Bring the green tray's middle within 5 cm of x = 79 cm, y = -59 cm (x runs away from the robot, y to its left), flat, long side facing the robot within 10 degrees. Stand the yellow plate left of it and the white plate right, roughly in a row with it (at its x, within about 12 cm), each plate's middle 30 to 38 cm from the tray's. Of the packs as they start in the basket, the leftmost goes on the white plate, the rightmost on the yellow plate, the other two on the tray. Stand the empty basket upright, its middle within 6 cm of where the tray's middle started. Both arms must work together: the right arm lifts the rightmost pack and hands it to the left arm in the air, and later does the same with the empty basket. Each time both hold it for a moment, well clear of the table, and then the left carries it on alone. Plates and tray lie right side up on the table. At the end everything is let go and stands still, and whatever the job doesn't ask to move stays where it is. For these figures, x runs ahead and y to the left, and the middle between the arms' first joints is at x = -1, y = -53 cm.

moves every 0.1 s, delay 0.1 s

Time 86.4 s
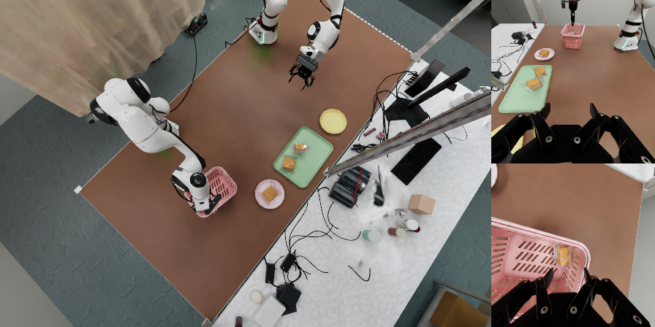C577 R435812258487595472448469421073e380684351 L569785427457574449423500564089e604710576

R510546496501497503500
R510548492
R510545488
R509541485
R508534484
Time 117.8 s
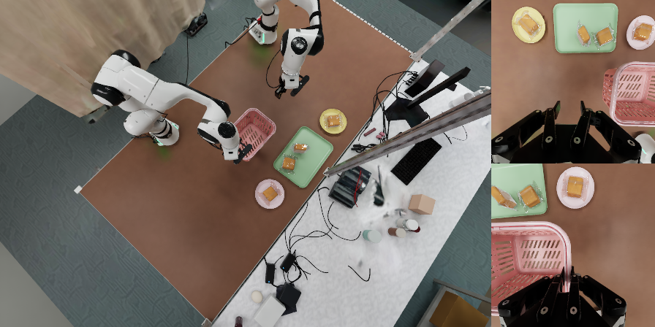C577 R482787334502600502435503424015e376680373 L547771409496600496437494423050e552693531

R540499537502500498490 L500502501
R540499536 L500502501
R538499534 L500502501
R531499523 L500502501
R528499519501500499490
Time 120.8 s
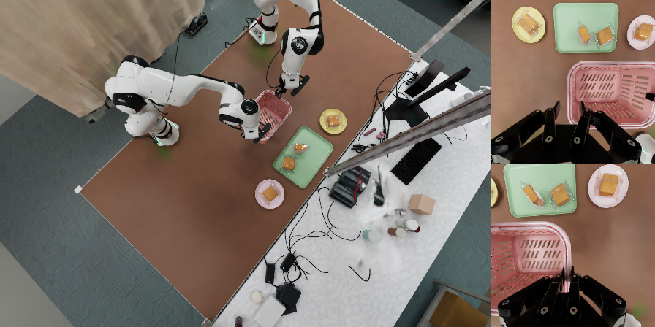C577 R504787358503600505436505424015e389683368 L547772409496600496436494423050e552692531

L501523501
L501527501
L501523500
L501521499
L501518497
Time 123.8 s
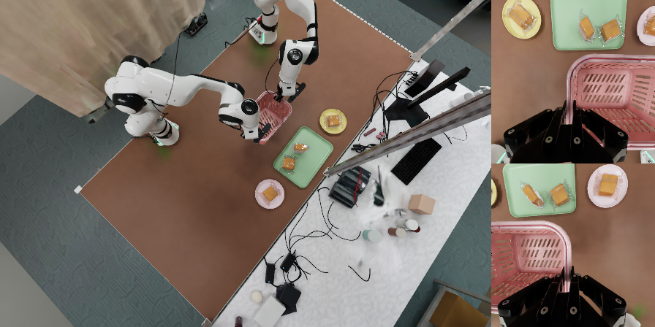C577 R504787358503600504436505424015e388683368 L547787409497600496436495423017e553694528

R501499501500499499540
R500499501500500499540
R500499500500500500539
R500502498500500500530 L499498499
R499496496501501501521 L499495499
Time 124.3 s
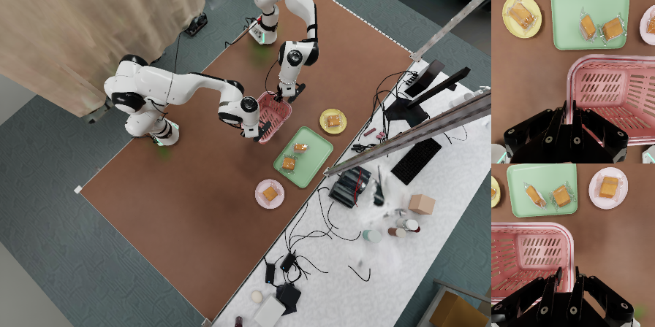C577 R504785359504600504437505423044e387683369 L548789409497600497436496423016e554695528

R499488496501501501512 L499493498
R498473495 L499494499
R496460495 L499495500
R496461496 L499497501
R490464490 L506498508
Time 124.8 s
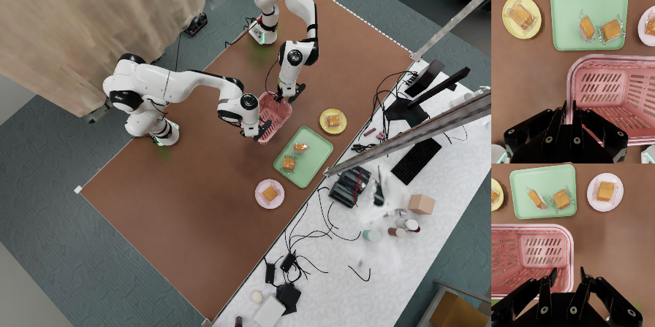C577 R504777358504600502436504423056e385682371 L548788409497600496436496423016e554694528

R485469484 L513500515
R478476475 L524502525
R474480469 L532505533
R472484467503500501534 L537506538
R470486468503500501534 L537506541
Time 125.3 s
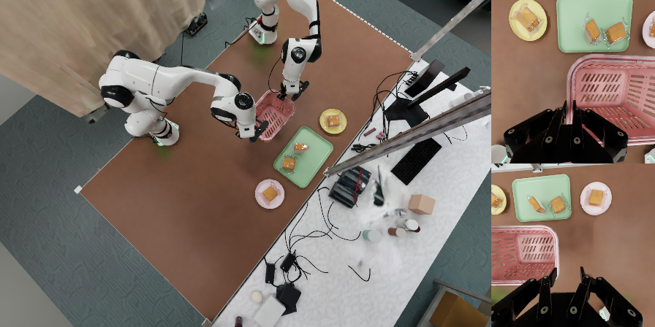C577 R498766349504600502436504423058e379681373 L556788414498600497437496423016e554692532

R468489469502500501531 L536506542
R467489470502500501522 L534505542
R467489471502500501513 L532505542
R467489471 L532505542
R468489470 L531506542
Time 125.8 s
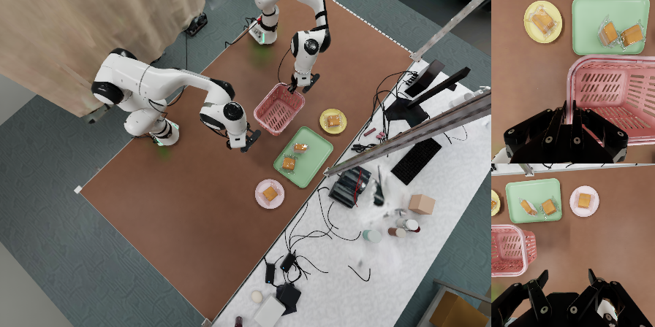C577 R487761336503600502436503423089e373680375 L570790426498600497437496422016e553687541

R468489470 L532506541
R472491474 L531506540
R475493479 L531506540
R484497489 L531506539
R490501496 L531506539
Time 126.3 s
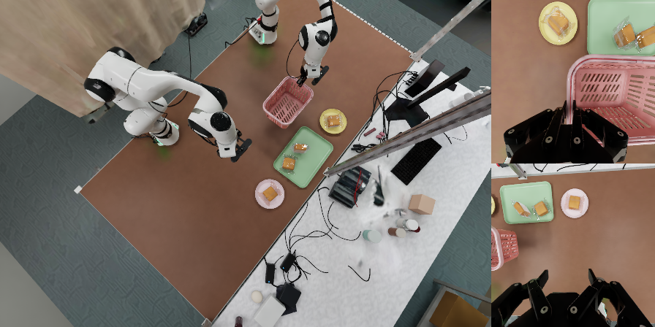C577 R478756325503600502436503423089e369680377 L584791439498600497437497422016e552684549

R495503501 L530505538
R496504502 L530505538
R497504501 L529505538
R497503501 L529506537
R497502500 L529506537
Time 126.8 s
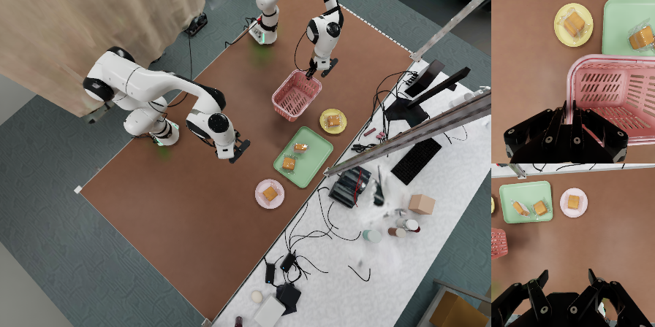C577 R477756325503600503436504423089e369680377 L598793452498600497437497422016e551682554

R498501500 L529506536
L529506536
L529506535
L529506535
L529506535498502502490
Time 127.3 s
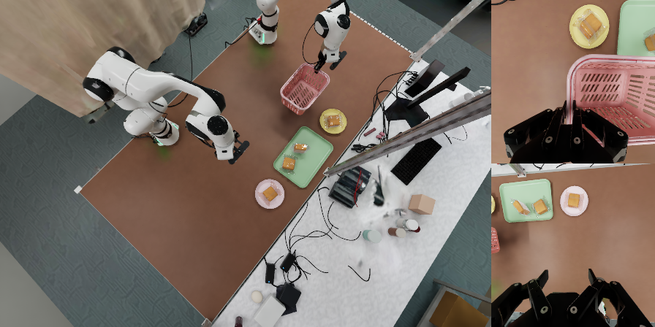C577 R477757325503600504436505423089e369680377 L611794465498600497437497422016e551681558

L528506535498502502490
L528507534
L528507534
L528507533
L528506533
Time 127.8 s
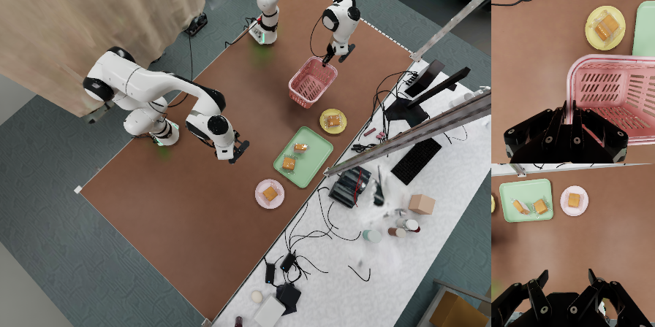C577 R477757325503600504436505423089e369680377 L625796478498600497437497422016e552681560

L528506532
L529507532
L529508532
L530509531
L530511530
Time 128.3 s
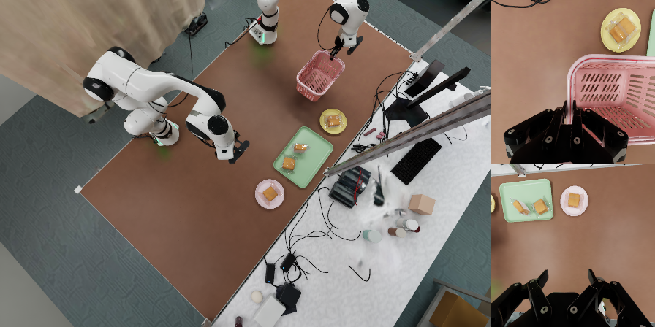C577 R477757325503600504436505423089e369680377 L638796491498600497437496422016e555681562

L531512529
L532513529
L534515528
L535516527
L534523524
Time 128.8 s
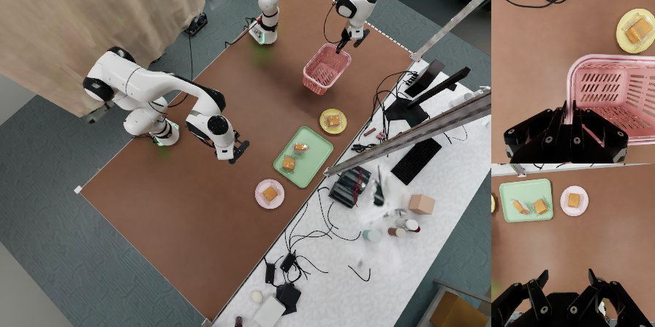C577 R477757325503600504436505423089e369680377 L650799504498600496437496422016e559682563

L532530521
L522526512
L516530507
L512531503
L509527502
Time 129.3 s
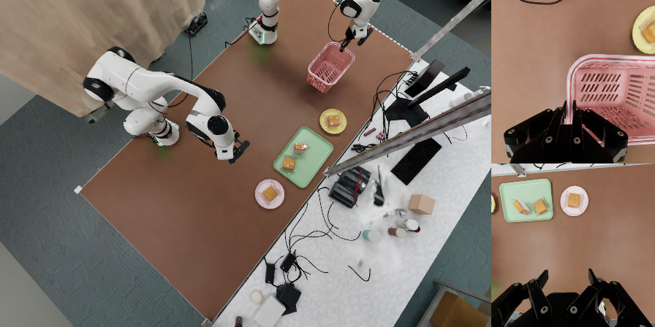C577 R477757325503600504436505423089e369680377 L658807510498600496437496422016e565684561

L507527502
L505525501
L504523500
L503520500
L502518500
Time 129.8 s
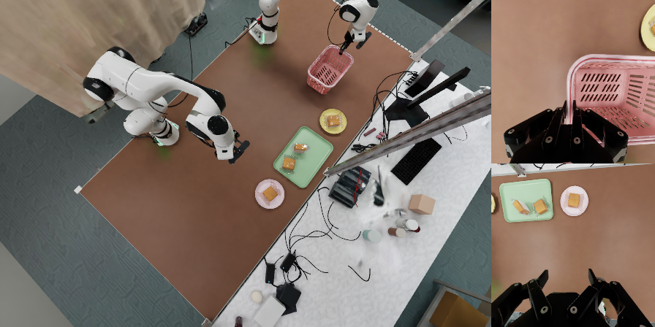C577 R477757325503600504436505423089e369680377 L659814511498600497437496422016e569686559

L501517500
L501517500
L500517500
L500517500
L499515501
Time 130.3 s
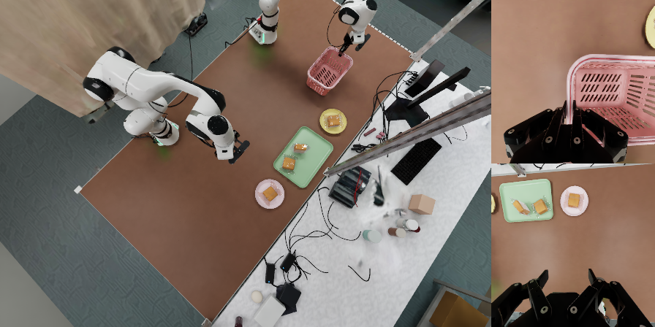C577 R477757325503600504436505423089e369680377 L660817511498600497437496422016e571687558

L499513501
L498512501
L498511500
L498511500
L498511500
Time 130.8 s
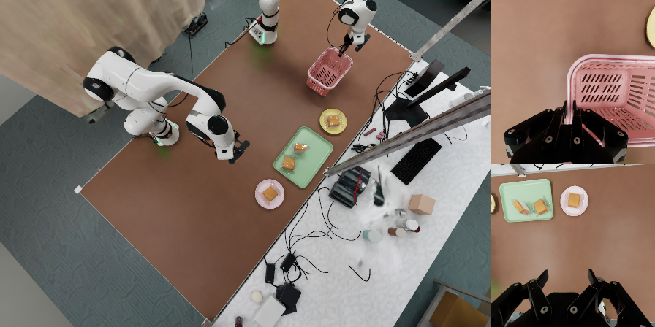C577 R477757325503600504436505423089e369680377 L660818511498600497437496422016e572687558

L498510500
L498507500
L498505499
L498503498
L498502498
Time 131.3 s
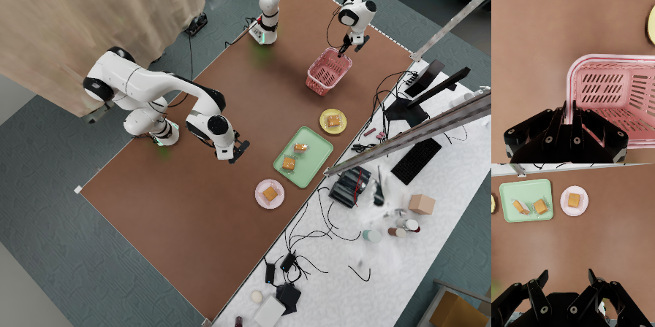C577 R477757325503600504436505423089e369680377 L660820511496600496436494423016e573688558

hold
hold
hold
L501499500500499499540
L501499500500499499540
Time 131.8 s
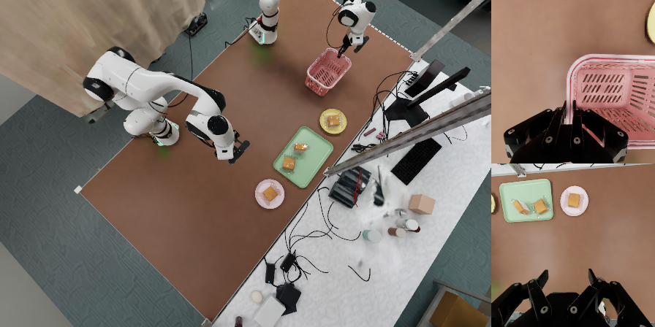C577 R477757325503600504436505423089e369680377 L660820511496600496436494424017e573688558

L501498500500499499540
L500498501500499500533
L497489504500499500524
L495481506500499500514
L489464510500499500505
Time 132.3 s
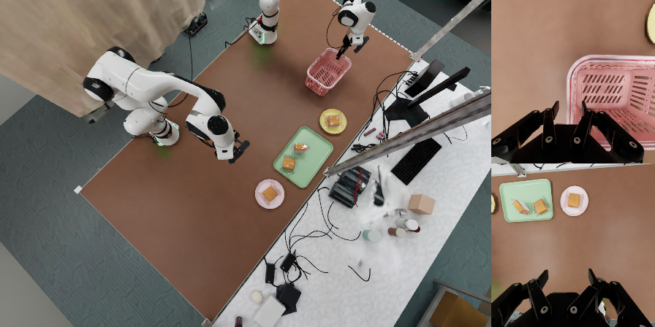C577 R477757325503600504436505423089e369680377 L660820511497600495436494424061e572687559

L483448514
L476437518
L472433520
L473443520
L475455518
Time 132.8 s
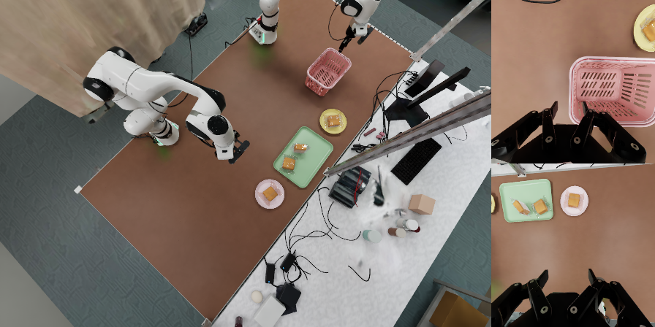C577 R477757325503600504436505423089e369680377 L657802514498600495436494423061e563683563

L480473514
L484487511
L488495509
L490498507
L492497507
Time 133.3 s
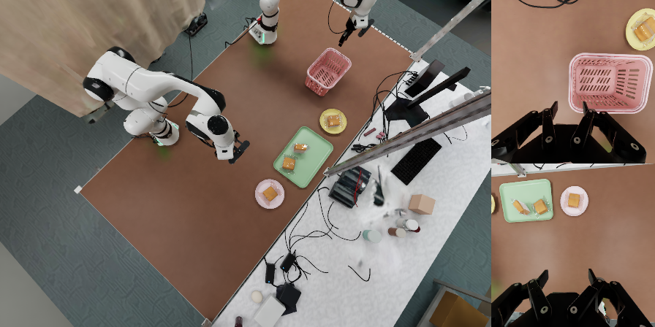C577 R477757325503600504436505423089e369680377 L654796516498600495436495423061e556681566

L493496506
L494495506
L495495505
L496496503
L498498501
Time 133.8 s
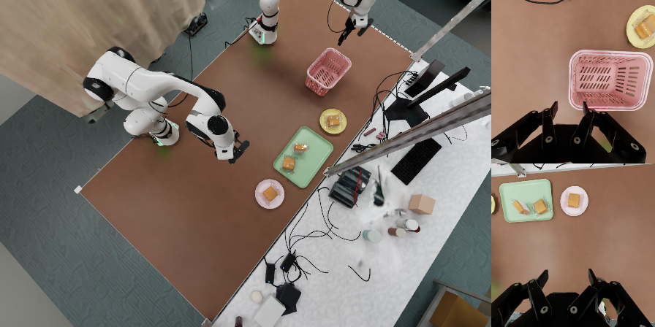C577 R477757325503600504436505423089e369680377 L652795517497600495437494423061e555680567

hold
hold
L500502498
L501501498
L501501498
hold
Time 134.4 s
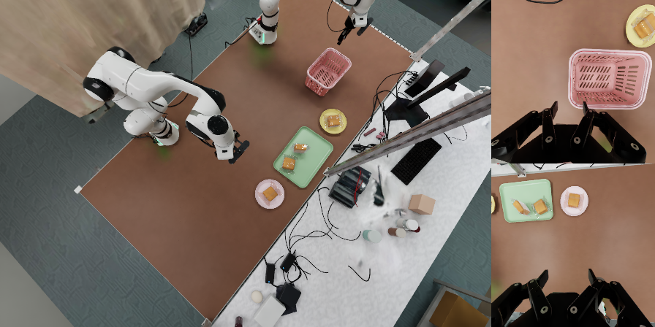C577 R477757325503600504436505423089e369680377 L652795517497600495436494423061e554680567

L502501500
L502501500
L502501500
L502501499
hold
hold
L502501499
L502501499
L502501499
hold
L502500499
L502499499
L502499499
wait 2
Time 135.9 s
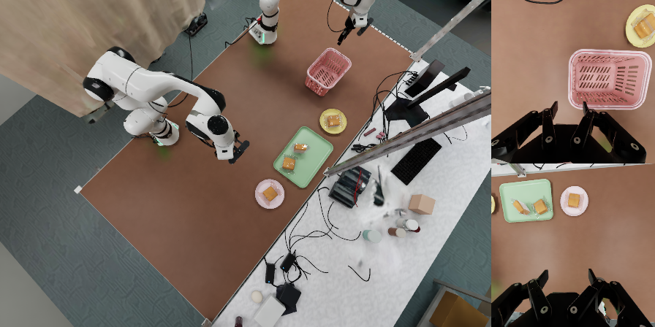C577 R477757325503600504436505423089e369680377 L652795517496600495436494423061e555680567

done
